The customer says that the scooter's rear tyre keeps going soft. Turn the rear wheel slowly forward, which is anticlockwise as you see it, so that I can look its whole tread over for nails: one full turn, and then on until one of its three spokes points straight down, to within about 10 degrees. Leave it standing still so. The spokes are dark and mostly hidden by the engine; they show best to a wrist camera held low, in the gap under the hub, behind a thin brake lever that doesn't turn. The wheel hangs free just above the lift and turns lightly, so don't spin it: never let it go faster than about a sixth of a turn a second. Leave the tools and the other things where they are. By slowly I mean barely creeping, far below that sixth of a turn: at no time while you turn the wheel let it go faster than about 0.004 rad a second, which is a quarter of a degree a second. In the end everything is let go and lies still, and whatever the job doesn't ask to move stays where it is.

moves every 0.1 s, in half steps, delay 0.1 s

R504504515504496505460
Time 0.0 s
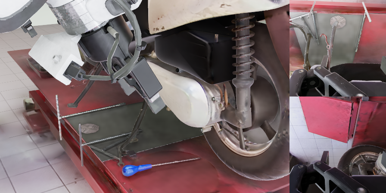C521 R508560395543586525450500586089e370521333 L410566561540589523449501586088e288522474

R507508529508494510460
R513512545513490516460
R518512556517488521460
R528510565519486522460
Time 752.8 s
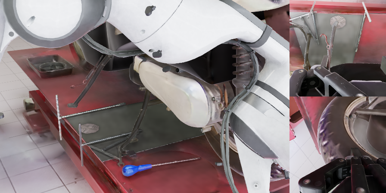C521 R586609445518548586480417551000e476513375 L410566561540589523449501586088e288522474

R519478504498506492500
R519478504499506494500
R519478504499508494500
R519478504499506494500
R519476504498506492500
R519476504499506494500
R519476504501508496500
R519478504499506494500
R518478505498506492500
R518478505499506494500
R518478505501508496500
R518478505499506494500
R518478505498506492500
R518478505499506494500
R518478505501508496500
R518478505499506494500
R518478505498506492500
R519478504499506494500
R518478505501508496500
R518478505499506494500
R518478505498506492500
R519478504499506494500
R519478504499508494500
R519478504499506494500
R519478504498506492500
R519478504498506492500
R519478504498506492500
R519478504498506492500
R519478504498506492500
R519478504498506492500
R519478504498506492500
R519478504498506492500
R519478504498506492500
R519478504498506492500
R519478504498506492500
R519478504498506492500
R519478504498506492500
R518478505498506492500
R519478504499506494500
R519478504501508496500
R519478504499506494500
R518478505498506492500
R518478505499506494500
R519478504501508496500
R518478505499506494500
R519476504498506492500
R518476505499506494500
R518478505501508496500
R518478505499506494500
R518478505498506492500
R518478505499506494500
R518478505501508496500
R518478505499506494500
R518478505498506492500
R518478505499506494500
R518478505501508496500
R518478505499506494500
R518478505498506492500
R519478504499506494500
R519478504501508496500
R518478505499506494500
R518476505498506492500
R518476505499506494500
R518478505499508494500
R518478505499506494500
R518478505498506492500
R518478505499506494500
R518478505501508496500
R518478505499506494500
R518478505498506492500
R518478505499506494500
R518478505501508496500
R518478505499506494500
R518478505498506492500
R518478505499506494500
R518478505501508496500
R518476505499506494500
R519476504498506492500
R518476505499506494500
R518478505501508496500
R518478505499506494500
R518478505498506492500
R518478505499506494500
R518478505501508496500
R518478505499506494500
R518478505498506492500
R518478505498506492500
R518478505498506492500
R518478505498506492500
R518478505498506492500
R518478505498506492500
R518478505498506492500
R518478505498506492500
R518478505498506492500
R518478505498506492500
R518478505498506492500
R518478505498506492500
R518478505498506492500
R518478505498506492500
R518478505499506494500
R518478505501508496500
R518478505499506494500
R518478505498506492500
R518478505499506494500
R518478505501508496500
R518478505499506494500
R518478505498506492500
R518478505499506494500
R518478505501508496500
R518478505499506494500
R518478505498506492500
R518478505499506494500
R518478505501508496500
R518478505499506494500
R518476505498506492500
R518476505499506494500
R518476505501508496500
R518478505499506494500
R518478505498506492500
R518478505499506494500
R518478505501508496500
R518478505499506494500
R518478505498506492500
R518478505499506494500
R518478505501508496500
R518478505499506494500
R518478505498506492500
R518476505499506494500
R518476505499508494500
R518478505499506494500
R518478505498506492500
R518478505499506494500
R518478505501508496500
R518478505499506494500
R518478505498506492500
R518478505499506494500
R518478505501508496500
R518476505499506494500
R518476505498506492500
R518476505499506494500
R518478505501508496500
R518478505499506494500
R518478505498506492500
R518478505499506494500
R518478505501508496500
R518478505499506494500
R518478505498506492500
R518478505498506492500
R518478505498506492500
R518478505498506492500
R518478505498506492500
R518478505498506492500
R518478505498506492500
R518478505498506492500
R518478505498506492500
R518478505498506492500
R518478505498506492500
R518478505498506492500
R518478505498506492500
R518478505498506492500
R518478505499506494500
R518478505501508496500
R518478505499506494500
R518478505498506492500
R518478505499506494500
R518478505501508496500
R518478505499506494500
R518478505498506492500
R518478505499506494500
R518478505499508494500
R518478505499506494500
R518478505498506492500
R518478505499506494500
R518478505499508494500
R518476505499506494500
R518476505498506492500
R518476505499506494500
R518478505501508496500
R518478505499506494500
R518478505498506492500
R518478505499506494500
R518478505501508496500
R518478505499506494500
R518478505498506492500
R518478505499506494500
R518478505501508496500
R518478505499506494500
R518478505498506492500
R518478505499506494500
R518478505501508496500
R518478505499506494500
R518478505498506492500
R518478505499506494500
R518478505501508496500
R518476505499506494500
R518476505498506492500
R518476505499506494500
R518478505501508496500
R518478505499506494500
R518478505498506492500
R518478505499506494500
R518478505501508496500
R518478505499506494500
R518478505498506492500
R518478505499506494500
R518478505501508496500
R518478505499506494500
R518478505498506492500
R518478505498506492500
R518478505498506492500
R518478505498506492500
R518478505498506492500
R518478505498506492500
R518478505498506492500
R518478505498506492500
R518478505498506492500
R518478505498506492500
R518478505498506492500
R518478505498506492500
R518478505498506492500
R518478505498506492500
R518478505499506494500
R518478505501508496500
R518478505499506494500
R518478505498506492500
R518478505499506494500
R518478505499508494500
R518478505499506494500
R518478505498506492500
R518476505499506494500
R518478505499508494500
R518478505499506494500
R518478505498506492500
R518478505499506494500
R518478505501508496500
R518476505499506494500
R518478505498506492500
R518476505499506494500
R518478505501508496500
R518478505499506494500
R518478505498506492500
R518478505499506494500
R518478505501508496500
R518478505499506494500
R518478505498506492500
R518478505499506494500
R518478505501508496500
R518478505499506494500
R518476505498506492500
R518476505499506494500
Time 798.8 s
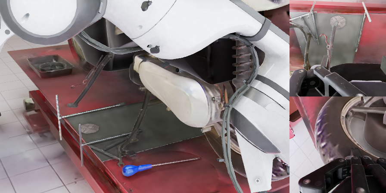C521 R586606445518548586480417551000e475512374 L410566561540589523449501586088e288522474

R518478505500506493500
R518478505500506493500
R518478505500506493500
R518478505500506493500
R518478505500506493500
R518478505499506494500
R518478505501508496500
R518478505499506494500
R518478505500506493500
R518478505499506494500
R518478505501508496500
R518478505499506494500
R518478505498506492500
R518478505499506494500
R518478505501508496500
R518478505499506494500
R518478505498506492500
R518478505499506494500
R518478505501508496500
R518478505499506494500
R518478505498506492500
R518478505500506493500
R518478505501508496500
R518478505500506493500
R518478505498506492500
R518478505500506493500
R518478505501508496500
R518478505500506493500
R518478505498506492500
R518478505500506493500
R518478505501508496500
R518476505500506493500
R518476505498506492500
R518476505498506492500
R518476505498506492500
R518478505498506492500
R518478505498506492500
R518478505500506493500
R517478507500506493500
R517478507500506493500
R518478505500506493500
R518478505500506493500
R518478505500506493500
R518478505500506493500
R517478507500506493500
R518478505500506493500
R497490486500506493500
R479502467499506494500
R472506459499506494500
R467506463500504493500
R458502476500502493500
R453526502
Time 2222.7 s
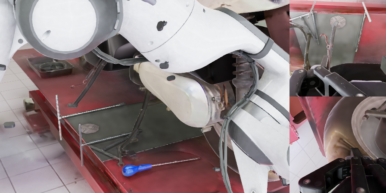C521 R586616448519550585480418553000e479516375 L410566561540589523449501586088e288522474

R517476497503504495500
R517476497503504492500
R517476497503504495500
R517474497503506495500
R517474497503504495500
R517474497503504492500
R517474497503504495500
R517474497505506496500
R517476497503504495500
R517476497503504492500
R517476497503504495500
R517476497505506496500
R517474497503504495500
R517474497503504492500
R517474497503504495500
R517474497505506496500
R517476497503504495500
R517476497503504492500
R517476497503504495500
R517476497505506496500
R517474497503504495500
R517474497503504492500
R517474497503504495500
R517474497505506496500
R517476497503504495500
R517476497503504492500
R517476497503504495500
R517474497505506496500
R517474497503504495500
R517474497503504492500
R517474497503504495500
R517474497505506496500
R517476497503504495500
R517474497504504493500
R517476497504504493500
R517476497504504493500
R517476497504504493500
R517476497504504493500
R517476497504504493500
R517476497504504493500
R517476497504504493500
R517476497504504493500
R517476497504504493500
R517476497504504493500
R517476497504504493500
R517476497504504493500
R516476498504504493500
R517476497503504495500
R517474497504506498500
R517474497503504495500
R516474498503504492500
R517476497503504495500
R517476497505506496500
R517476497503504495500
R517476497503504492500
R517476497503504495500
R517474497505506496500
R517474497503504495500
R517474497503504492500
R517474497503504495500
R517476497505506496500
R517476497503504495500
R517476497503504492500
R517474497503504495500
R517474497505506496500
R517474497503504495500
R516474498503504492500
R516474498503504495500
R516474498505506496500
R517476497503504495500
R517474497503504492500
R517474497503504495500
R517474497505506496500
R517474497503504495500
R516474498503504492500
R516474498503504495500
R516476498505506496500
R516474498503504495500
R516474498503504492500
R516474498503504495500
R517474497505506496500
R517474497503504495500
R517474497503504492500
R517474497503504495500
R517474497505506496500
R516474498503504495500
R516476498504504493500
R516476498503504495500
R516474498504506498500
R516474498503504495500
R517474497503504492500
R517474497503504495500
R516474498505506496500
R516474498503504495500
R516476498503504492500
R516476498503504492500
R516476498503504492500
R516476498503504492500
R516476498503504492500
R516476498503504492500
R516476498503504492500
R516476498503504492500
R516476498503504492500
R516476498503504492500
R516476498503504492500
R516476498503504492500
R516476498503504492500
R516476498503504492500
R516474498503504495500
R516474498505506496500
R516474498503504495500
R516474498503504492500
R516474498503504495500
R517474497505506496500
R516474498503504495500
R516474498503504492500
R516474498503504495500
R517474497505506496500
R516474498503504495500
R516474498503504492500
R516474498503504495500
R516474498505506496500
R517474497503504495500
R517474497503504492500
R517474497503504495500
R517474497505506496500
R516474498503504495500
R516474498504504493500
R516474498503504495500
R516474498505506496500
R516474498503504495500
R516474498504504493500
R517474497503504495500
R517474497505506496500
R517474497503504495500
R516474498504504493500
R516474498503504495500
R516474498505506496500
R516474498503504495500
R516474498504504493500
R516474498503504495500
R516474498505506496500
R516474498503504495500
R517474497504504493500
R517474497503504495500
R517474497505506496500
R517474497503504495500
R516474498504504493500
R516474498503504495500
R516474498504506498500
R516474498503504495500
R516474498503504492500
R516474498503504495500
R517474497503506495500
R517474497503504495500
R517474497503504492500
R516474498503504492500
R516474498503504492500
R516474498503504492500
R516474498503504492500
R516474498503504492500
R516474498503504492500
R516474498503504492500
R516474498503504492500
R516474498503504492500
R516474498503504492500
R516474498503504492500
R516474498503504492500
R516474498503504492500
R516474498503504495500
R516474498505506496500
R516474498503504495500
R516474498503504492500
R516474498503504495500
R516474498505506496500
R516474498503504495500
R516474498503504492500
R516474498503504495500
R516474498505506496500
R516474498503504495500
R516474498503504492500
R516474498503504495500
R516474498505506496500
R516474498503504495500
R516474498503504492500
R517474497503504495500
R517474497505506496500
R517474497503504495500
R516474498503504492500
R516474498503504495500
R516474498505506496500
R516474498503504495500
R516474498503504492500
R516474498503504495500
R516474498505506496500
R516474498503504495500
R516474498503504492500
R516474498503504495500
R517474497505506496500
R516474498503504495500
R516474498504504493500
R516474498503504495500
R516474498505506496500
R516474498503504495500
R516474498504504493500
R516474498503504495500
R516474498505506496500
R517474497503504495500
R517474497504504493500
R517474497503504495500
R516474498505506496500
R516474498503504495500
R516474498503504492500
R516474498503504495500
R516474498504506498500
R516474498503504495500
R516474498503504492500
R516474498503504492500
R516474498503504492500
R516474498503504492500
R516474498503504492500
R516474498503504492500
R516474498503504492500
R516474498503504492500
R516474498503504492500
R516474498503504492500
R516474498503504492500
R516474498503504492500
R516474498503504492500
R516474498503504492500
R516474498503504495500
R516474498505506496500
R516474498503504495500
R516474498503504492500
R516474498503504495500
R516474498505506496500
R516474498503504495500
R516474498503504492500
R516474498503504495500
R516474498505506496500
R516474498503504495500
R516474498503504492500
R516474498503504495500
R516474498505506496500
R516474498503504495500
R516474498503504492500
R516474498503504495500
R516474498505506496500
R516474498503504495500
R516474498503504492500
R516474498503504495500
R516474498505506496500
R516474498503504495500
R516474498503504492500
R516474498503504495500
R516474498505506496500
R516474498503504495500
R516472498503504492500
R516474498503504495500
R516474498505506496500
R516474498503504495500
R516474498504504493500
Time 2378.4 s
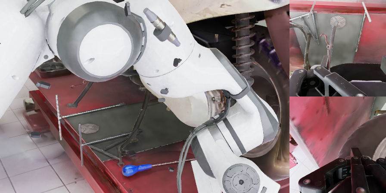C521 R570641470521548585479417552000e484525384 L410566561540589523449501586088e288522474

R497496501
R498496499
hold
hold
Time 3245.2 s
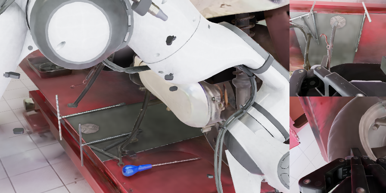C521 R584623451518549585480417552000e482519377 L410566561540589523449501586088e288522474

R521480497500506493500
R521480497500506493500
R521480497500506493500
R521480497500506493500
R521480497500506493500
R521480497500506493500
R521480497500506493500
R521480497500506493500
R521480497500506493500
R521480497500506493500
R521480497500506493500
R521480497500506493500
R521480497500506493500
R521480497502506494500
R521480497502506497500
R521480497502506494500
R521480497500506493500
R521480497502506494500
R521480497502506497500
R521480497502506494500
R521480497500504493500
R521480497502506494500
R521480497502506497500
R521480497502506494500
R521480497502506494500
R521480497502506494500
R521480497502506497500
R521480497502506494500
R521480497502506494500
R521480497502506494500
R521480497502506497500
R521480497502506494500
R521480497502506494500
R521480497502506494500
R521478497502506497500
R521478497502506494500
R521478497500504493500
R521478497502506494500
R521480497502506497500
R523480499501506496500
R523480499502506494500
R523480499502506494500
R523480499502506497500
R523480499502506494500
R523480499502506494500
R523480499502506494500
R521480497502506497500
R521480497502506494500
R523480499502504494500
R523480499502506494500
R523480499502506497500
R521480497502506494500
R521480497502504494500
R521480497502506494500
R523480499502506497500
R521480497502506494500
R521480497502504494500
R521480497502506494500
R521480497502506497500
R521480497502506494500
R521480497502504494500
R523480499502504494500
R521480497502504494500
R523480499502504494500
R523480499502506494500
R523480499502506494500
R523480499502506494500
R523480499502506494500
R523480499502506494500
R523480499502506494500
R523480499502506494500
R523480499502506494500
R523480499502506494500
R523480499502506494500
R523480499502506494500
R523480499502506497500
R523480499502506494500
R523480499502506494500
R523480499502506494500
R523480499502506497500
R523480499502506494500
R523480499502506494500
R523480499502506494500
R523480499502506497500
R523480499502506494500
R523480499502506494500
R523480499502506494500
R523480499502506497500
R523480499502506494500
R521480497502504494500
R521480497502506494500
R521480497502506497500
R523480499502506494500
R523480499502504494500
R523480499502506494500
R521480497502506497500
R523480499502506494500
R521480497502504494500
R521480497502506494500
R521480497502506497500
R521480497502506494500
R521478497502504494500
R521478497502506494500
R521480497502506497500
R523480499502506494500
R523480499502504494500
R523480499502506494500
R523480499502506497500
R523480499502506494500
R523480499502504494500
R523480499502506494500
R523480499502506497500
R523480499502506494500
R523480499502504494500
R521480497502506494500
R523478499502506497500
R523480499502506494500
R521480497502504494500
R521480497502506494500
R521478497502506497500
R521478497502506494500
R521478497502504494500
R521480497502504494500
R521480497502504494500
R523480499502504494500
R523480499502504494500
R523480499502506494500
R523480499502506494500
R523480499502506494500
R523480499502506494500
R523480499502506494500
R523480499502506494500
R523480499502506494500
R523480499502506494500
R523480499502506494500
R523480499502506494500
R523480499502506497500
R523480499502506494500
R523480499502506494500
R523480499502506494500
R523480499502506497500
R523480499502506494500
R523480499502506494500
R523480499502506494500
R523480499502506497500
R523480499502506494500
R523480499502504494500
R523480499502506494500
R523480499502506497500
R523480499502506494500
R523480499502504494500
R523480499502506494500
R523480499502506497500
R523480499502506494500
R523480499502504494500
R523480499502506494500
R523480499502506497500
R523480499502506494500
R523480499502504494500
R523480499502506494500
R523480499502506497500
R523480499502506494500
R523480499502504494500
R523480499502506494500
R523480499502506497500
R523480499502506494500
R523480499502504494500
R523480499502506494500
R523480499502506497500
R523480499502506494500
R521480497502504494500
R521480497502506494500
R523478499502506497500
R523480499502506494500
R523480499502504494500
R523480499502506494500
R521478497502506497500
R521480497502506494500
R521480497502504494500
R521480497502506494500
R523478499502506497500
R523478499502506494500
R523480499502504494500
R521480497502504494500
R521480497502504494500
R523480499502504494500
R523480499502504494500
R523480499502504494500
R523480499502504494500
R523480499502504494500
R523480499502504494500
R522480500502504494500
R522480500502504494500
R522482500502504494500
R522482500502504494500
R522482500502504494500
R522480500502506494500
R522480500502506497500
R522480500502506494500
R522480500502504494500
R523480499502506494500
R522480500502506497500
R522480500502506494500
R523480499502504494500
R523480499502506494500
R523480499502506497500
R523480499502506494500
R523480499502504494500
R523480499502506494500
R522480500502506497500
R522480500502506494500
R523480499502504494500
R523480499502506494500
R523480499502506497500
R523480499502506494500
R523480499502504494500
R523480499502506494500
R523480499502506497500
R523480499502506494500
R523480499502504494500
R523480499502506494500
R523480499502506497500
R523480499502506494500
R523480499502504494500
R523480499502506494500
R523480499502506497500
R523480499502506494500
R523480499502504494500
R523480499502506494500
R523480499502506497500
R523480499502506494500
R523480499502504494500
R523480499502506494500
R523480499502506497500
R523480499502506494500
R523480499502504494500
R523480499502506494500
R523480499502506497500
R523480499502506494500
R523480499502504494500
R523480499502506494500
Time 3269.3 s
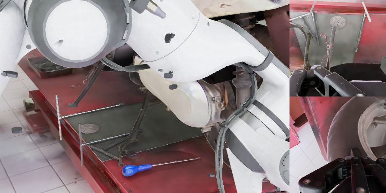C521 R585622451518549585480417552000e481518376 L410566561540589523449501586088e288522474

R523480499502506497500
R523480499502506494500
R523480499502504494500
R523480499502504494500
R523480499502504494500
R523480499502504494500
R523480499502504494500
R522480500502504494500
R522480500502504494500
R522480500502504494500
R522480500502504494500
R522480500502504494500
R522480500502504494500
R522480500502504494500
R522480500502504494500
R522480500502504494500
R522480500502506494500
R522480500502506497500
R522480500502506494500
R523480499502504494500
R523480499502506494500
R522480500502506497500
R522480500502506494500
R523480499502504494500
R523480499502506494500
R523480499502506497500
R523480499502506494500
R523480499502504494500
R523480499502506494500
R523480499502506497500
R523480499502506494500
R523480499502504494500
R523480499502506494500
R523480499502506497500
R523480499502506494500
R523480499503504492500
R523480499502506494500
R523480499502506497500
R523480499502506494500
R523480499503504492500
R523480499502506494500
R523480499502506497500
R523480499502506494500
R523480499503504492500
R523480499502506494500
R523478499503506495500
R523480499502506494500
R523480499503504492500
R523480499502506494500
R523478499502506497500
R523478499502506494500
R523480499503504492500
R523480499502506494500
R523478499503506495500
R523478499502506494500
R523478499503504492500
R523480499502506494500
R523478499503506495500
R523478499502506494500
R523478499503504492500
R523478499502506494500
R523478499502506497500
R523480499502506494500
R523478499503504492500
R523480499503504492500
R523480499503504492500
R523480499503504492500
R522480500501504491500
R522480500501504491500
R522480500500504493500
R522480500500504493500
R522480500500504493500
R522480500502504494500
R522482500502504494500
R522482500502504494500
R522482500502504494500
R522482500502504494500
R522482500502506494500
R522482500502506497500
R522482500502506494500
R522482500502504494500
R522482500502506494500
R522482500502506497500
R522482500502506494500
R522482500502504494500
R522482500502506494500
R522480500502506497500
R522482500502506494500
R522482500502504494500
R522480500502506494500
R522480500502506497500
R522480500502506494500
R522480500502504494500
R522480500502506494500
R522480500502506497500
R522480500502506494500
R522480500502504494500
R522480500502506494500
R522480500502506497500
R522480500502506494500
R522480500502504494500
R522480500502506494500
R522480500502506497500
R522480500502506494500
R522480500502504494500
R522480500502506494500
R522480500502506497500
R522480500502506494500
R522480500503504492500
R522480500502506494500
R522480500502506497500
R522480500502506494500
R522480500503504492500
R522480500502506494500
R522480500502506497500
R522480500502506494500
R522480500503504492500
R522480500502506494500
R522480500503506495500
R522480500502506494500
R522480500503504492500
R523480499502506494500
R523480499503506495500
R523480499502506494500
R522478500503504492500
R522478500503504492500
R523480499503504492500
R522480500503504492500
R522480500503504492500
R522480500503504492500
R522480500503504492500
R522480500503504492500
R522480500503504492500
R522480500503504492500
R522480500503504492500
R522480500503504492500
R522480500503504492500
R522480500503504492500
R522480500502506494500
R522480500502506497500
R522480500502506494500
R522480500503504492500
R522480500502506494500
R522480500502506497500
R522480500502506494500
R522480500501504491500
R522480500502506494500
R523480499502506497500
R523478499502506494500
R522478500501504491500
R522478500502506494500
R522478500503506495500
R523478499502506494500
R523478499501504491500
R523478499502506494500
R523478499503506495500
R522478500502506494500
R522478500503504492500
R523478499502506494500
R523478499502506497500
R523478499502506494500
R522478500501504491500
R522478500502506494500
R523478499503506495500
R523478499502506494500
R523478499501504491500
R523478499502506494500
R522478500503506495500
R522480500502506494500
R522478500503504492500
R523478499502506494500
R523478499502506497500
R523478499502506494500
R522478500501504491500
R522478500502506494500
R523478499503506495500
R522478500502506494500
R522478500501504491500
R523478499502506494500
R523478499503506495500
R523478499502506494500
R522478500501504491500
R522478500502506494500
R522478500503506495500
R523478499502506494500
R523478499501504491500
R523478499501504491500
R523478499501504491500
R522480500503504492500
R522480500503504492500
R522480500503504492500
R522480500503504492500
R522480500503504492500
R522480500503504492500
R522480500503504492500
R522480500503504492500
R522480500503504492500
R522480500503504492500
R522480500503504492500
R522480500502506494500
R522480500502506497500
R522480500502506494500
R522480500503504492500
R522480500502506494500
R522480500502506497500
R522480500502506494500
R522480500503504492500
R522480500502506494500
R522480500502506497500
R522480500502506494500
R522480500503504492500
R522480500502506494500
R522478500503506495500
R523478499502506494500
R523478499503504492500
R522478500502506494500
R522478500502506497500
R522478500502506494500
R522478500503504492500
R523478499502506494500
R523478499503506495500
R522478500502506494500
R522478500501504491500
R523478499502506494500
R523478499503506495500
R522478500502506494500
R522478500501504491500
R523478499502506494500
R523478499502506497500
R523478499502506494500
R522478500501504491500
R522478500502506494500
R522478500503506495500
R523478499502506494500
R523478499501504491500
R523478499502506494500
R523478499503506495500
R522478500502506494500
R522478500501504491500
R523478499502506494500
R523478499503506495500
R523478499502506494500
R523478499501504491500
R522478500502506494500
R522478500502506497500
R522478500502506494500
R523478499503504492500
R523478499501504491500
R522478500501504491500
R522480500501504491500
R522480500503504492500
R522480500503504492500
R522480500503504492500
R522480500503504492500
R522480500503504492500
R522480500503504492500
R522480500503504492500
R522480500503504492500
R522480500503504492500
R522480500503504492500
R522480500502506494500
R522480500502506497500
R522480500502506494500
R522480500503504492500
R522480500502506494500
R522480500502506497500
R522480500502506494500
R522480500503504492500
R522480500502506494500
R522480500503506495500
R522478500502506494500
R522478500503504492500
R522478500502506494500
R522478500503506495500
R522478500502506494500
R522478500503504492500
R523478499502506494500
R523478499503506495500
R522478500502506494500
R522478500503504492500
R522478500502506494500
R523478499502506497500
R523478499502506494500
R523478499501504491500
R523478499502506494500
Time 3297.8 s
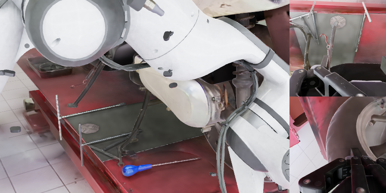C521 R585621450518549585480417552000e481518376 L410566561540589523449501586088e288522474

R522478500503506495500
R522478500502506494500
R522478500501504491500
R522478500502506494500
R522478500503506495500
R523478499502506494500
R523478499503504492500
R523478499502506494500
R522478500503506495500
R522478500502506494500
R522478500501504491500
R522478500502506494500
R523478499502506497500
R523478499502506494500
R522478500501504491500
R522478500502506494500
R522478500503506495500
R523478499502506494500
R523478499501504491500
R523478499502506494500
R523478499503506495500
R522478500502506494500
R522478500503504492500
R522478500503504492500
R522478500503504492500
R522478500501504491500
R522478500501504491500
R522478500501504491500
R522480500503504492500
R522480500503504492500
R522480500503504492500
R522480500503504492500
R522480500503504492500
R522480500503504492500
R522480500503504492500
R522480500503504492500
R522480500502506494500
R522480500502506497500
R522480500502506494500
R522480500503504492500
R522480500502506494500
R522478500502506497500
R522480500502506494500
R522480500503504492500
R522478500502506494500
R522478500503506495500
R522478500502506494500
R522478500501504491500
R522478500502506494500
R522478500502506497500
R522478500502506494500
R522478500501504491500
R522478500502506494500
R522478500503506495500
R522478500502506494500
R522478500501504491500
R522478500502506494500
R522478500503506495500
R522478500502506494500
R522478500501504491500
R522478500502506494500
R522478500503506495500
R522478500502506494500
R522478500501504491500
R523478499502506494500
R523478499503506495500
R522478500502506494500
R522478500501504491500
R522478500502506494500
R522478500503506495500
R522478500502506494500
R522478500501504491500
R523478499502506494500
R523478499503506495500
R522478500502506494500
R522478500503504492500
R522478500502506494500
R522478500502506497500
R523478499502506494500
R523478499501504491500
R523478499502506494500
R523478499503506495500
R522478500502506494500
R522478500503504492500
R522478500503504492500
R522478500503504492500
R522478500501504491500
R522478500501504491500
R522478500501504491500
R522478500503504492500
R522478500503504492500
R522480500503504492500
R522480500502504494500
R522480500502504494500
R522480500502504494500
R522480500502504494500
R522480500502504494500
R522480500502506494500
R522480500502506497500
R522480500502506494500
R522480500502504494500
R522480500502506494500
R522480500502506497500
R522480500502506494500
R522480500503504492500
R522480500502506494500
R522478500502506497500
R522480500502506494500
R522480500503504492500
R522478500502506494500
R522478500502506497500
R522478500502506494500
R522478500501504491500
R522478500502506494500
R522478500503506495500
R522478500502506494500
R522478500501504491500
R522478500502506494500
R522478500503506495500
R522478500502506494500
R522478500501504491500
R522478500502506494500
R522478500503506495500
R522478500502506494500
R522478500501504491500
R522478500502506494500
R522478500503506495500
R522478500502506494500
R522478500501504491500
R522478500502506494500
R522478500503506495500
R522478500502506494500
R522478500503504492500
R522478500502506494500
R522478500503506495500
R522478500502506494500
R522478500503504492500
R522478500502506494500
R522478500503506495500
R522478500502506494500
R523478499503504492500
R523478499502506494500
R522478500503506495500
R522478500502506494500
R522478500501504491500
R522478500501504491500
R522478500501504491500
R522478500503504492500
R522478500503504492500
R522478500503504492500
R522478500503504492500
R522478500502504494500
R522478500502504494500
R522480500502504494500
R522480500502504494500
R522480500502504494500
R522480500502504494500
R522480500502504494500
R522480500502506494500
R522480500502506497500
R522480500502506494500
R522480500502504494500
R522480500502506494500
R522480500502506497500
R522480500502506494500
R522480500502504494500
R522480500502506494500
R522480500502506497500
R522480500502506494500
R522480500502504494500
R522480500502506494500
R522480500502506497500
R522480500502506494500
R522480500502504494500
R522480500502506494500
R522480500502506497500
R522480500502506494500
R522480500502504494500
R522480500502506494500
R522480500502506497500
R522480500502506494500
R522478500503504492500
R522478500502506494500
R522478500502506497500
R522478500502506494500
R522478500503504492500
R522478500502506494500
R522478500503506495500
R522478500502506494500
R522478500503504492500
R522478500502506494500
R522478500503506495500
R522478500502506494500
R522478500503504492500
R522478500502506494500
R522478500503506495500
R522478500502506494500
R522478500503504492500
R522478500502506494500
R522478500502506497500
R522478500502506494500
R522478500501504491500
R522478500502506494500
R522478500503506495500
R522478500502506494500
R522478500501504491500
R522478500501504491500
R522478500501504491500
R522478500503504492500
R522478500503504492500
R522478500503504492500
R522478500503504492500
R522480500503504492500
R522480500503504492500
R522480500503504492500
R522480500503504492500
R522480500503504492500
R522480500503504492500
R522480500503504492500
R522480500502506494500
R522480500502506497500
R522480500502506494500
R522480500503504492500
R522480500502506494500
R522480500502506497500
R522480500502506494500
R522480500501504491500
R522480500502506494500
R522478500502506497500
R522478500502506494500
R522478500501504491500
R522478500502506494500
R522478500503506495500
R522478500502506494500
R522478500501504491500
R522478500502506494500
R522478500503506495500
R522478500502506494500
R522478500501504491500
R522478500502506494500
R522478500503506495500
R522478500502506494500
R522478500501504491500
R522478500502506494500
R522478500502506497500
R522478500502506494500
R522478500501504491500
R522478500502506494500
R522478500503506495500
R522478500502506494500
R522478500501504491500
R522478500502506494500
R522478500503506495500
R522478500502506494500
R522478500503504492500
R522478500502506494500
R522478500503506495500
R522478500502506494500
R522478500503504492500
R522478500502506494500
R522478500503506495500
R522478500502506494500
R522478500503504492500
R522478500502506494500
R522478500503506495500
R522478500502506494500
R522478500503504492500
R522478500501504491500
R522478500503504492500
R522478500503504492500
R522478500503504492500
R522478500503504492500
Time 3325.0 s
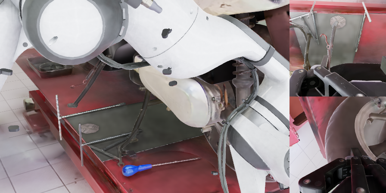C521 R586619449518549585480417552000e480517375 L410566561540589523449501586088e288522474

R522478500501504491500
R522478500501504491500
R522480500500504493500
R522480500500504493500
R522480500502504494500
R521480502502504494500
R521480502502504494500
R521480502502504494500
R521480502502504494500
R521480502502504494500
R521480502502504494500
R521480502502506494500
R521480502502506497500
R521480502502506494500
R521480502502504494500
R521480502502506494500
R521480502502506497500
R521480502502506494500
R521480502502504494500
R521480502502506494500
R521480502502506497500
R521480502502506494500
R522480500502504494500
R522480500502506494500
R522480500502506497500
R522480500502506494500
R521480502502504494500
R522480500502506494500
R522480500502506497500
R522480500502506494500
R522480500502504494500
R522480500502506494500
R522480500502506497500
R522480500502506494500
R522480500503504492500
R522480500502506494500
R522480500502506497500
R522480500502506494500
R522480500503504492500
R522480500502506494500
R522480500502506497500
R522480500502506494500
R522480500503504492500
R522480500502506494500
R522480500503506495500
R522480500502506494500
R522478500503504492500
R522480500502506494500
R522480500503506495500
R522478500502506494500
R522478500503504492500
R522478500502506494500
R522478500503506495500
R522478500502506494500
R522478500503504492500
R522478500502506494500
R522478500502506497500
R522478500502506494500
R522478500503504492500
R522478500503504492500
R522478500503504492500
R522478500503504492500
R522480500501504491500
R522480500501504491500
R522480500501504491500
R522480500501504491500
R522480500501504491500
R522480500501504491500
R522480500501504491500
R522480500501504491500
R522480500501504491500
R522480500501504491500
R522480500502506494500
R522480500502506497500
R522480500502506494500
R522480500501504491500
R522480500502506494500
R522480500502506497500
R522480500502506494500
R522480500501504491500
R522480500502506494500
R522480500503506495500
R522478500502506494500
R522478500501504491500
R522478500502506494500
R522478500503506495500
R522480500502506494500
R522478500501504491500
R522478500502506494500
R522478500502506497500
R522478500502506494500
R522478500501504491500
R522478500502506494500
R522478500503506495500
R522478500502506494500
R522478500501504491500
R522478500502506494500
R522478500503506495500
R522478500502506494500
R522478500501504491500
R522478500502506494500
R522478500503506495500
R522478500502506494500
R522478500501504491500
R522478500502506494500
R522478500503506495500
R522478500502506494500
R522478500503504492500
R522478500502506494500
R522478500502506497500
R522478500502506494500
R522478500503504492500
R522478500502506494500
R522478500503506495500
R522478500502506494500
R522478500501504491500
R522478500502506494500
R522478500503506495500
R522478500502506494500
R522478500501504491500
R522478500503504492500
R522478500503504492500
R522478500503504492500
R522480500503504492500
R521480502501504491500
R521480502501504491500
R521480502501504491500
R521480502501504491500
R521480502501504491500
R521480502501504491500
R521480502501504491500
R521480502501504491500
R521480502501504491500
R521480502502506494500
R521480502502506497500
R521480502502506494500
R522480500501504491500
R522480500502506494500
R522480500502506497500
R522480500502506494500
R521480502501504491500
R522480500502506494500
R522480500502506497500
R522480500502506494500
R522478500501504491500
R522478500502506494500
R522480500503506495500
R522480500502506494500
R522478500501504491500
R522478500502506494500
R522480500502506497500
R522480500502506494500
R522478500501504491500
R522478500502506494500
R522478500503506495500
R522478500502506494500
R522478500501504491500
R522478500502506494500
R522478500503506495500
R522480500502506494500
R522480500501504491500
R522478500502506494500
R522478500503506495500
R522478500502506494500
R522478500501504491500
R522478500502506494500
R522478500502506497500
R522478500502506494500
R522478500501504491500
R522478500502506494500
R522478500503506495500
R522478500502506494500
R522478500501504491500
R522478500502506494500
R522478500503506495500
R522478500502506494500
R522478500503504492500
R522478500502506494500
R522478500503506495500
R522478500502506494500
R522478500503504492500
R522478500503504492500
R522478500503504492500
R521480502503504492500
R521480502501504491500
R521480502501504491500
R521480502501504491500
R521480502501504491500
R521480502501504491500
R521480502500504493500
R521480502500504493500
R521480502500504493500
R521480502502504494500
R521482502502504494500
R521482502502504494500
R521482502502506494500
R521482502502506497500
R521482502502506494500
R521482502502504494500
R521482502502506494500
R521480502502506497500
R521482502502506494500
R521480502502504494500
R521480502502506494500
R521480502502506497500
R521480502502506494500
R521480502502504494500
R521480502502506494500
R521480502502506497500
R521480502502506494500
R521480502502504494500
R521480502502506494500
R521480502502506497500
R521480502502506494500
R521480502502504494500
R521480502502506494500
R521480502502506497500
R521480502502506494500
R521480502503504492500
R521480502502506494500
R521480502502506497500
R521480502502506494500
R521480502503504492500
R521480502502506494500
R521480502502506497500
R521480502502506494500
R521480502503504492500
R521480502502506494500
R521480502503506495500
R521480502502506494500
R521480502503504492500
R521480502502506494500
R521480502503506495500
R521480502502506494500
R521480502503504492500
R521480502502506494500
R521480502503506495500
R521480502502506494500
R521478502503504492500
R521478502502506494500
R521478502503506495500
R521478502502506494500
R521478502503504492500
R521478502503504492500
R521478502503504492500
R521478502503504492500
R521478502503504492500
R521478502503504492500
R521478502503504492500
R521478502503504492500
R521478502503504492500
R521478502503504492500
R521478502503504492500
R521478502503504492500
R521478502503504492500
R521478502503504492500
R521478502502506494500
R521478502502506497500
R521478502502506494500
R521478502503504492500
R521478502502506494500
R522478500503506495500
R521478502502506494500
R521478502503504492500
R521478502502506494500
R521478502503506495500
R522478500502506494500
R522478500503504492500
R522478500502506494500
R522478500503506495500
R522478500502506494500
R522478500503504492500
R522478500502506494500
R522478500503506495500
R522478500502506494500
R522478500503504492500
R522478500502506494500
R522478500503506495500
R522478500502506494500
R522478500503504492500
R522478500502506494500
R522478500503506495500
R522478500502506494500
R522478500501504491500
R522478500502506494500
R522478500502506497500
R522478500502506494500
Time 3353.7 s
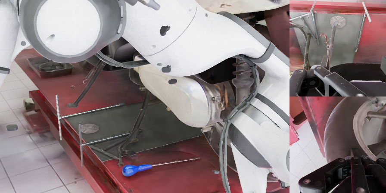C521 R586618449518549585480417552000e480517375 L410566561540589523449501586088e288522474

R522478500503504492500
R522478500502504494500
R522478500503506495500
R522478500502504494500
R521478502503504492500
R521478502502506494500
R521478502502506497500
R521478502502506494500
R521478502503504492500
R521478502502504494500
R521478502503506495500
R521478502502504494500
R521478502501504491500
R521478502502506494500
R521478502502506497500
R521478502502506494500
R521478502503504492500
R521478502501504491500
R521478502503504492500
R521478502503504492500
R521478502503504492500
R521478502503504492500
R521478502503504492500
R521478502503504492500
R521478502503504492500
R521478502503504492500
R521478502503504492500
R521478502503504492500
R521478502503504492500
R521478502503504492500
R521478502502506494500
R521478502503506495500
R521478502502506494500
R521478502503504492500
R521478502502504494500
R521478502503506495500
R521478502502506494500
R521478502503504492500
R521478502502506494500
R521478502503506495500
R521478502502506494500
R521478502503504492500
R521478502502506494500
R521478502503506495500
R521478502502506494500
R521478502503504492500
R521478502502506494500
R521478502503506495500
R521478502502506494500
R521478502503504492500
R521478502502506494500
R522478500503506495500
R522478500502506494500
R522478500503504492500
R522478500502506494500
R522478500503506495500
R521478502502506494500
R521478502503504492500
R522478500502506494500
R522478500503506495500
R522478500502506494500
R522478500503504492500
R522478500502506494500
R522478500503506495500
R522478500502506494500
R522478500503504492500
R522478500502506494500
R522478500502506497500
R522478500502506494500
R522478500503504492500
R522478500502504494500
R522478500503506495500
R521478502502504494500
R521478502501504491500
R521478502502506494500
R521478502502506497500
R521478502502506494500
R521478502503504492500
R521478502501504491500
R521478502501504491500
R521478502501504491500
R521478502503504492500
R521478502503504492500
R521478502503504492500
R521478502503504492500
R521478502503504492500
R521478502503504492500
R521478502503504492500
R521478502503504492500
R521478502503504492500
R521478502503504492500
R521478502502506494500
R521478502502506497500
R521478502502506494500
R521478502503504492500
R521478502502504494500
R521478502503506495500
R521478502502504494500
R521478502503504492500
R521478502502506494500
R521478502503506495500
R521478502502506494500
R521478502503504492500
R521478502502506494500
R521478502503506495500
R521478502502506494500
R521478502503504492500
R521478502502506494500
R521478502503506495500
R521478502502506494500
R521478502503504492500
R521478502502506494500
R521478502503506495500
R521478502502506494500
R521478502503504492500
R521478502502506494500
R521478502503506495500
R521478502502506494500
R521478502503504492500
R521478502502506494500
R521478502503506495500
R521478502502506494500
R522478500503504492500
R522478500502506494500
R522478500503506495500
R521478502502506494500
R521478502503504492500
R522478500502506494500
R521476502502506497500
R522476500502506494500
R522478500503504492500
R521478502502504494500
R521478502503506495500
R521478502502506494500
R521478502503504492500
R521478502502506494500
R521478502502506497500
R521478502502506494500
R521478502503504492500
R521478502503504492500
R521478502503504492500
R521478502503504492500
R521478502503504492500
R521478502503504492500
R521478502503504492500
R521478502503504492500
R521478502503504492500
R521478502503504492500
R521478502503504492500
R521478502503504492500
R521478502503504492500
R521478502503504492500
R521478502502504494500
R521478502503506495500
R521478502502504494500
R521478502503504492500
R521478502502504494500
R521478502503506495500
R521478502502504494500
R521478502503504492500
R521478502502504494500
R521478502503506495500
R521478502502506494500
R521478502503504492500
R521478502502506494500
R521478502502506497500
R521478502502506494500
R521478502503504492500
R521478502502504494500
R521478502503506495500
R521478502502504494500
R521478502503504492500
R521478502502504494500
R521478502503506495500
R521478502502504494500
R521478502503504492500
R521478502502506494500
R521478502502506497500
R521478502502506494500
R521478502503504492500
R521478502502504494500
R521478502503506495500
R521478502502504494500
R521478502503504492500
R521478502502504494500
R521478502503506495500
R521478502502506494500
R521478502503504492500
R521478502502506494500
R521478502503506495500
R521478502502506494500
R521478502503504492500
R521478502502506494500
R521478502503506495500
R521478502502506494500
R521478502503504492500
R521478502502506494500
R521478502503506495500
R521478502502506494500
R521478502503504492500
R521478502503504492500
R521478502503504492500
R521478502503504492500
R521478502503504492500
R521478502503504492500
R521478502503504492500
R521478502503504492500
R521478502503504492500
R521478502503504492500
R521478502503504492500
R521478502503504492500
R521478502503504492500
R521478502503504492500
R521478502502506494500
R521476502503506495500
R521478502502506494500
R521478502503504492500
R521476502502506494500
R521476502502506497500
R521476502502506494500
R521478502503504492500
R521478502502504494500
R521478502503506495500
R521478502502504494500
R521478502503504492500
R521478502502504494500
R521478502503506495500
R521478502502504494500
R521478502503504492500
R521478502502506494500
R521478502502506497500
R521478502502506494500
R521478502503504492500
R521478502502504494500
R521478502503506495500
R521478502502504494500
R521478502503504492500
R521478502502504494500
R521478502503506495500
R521478502502504494500
R521478502503504492500
R521478502502504494500
R521478502502506497500
R521478502502506494500
R521478502503504492500
R521478502502504494500
R521478502503506495500
R521478502502504494500
R521478502503504492500
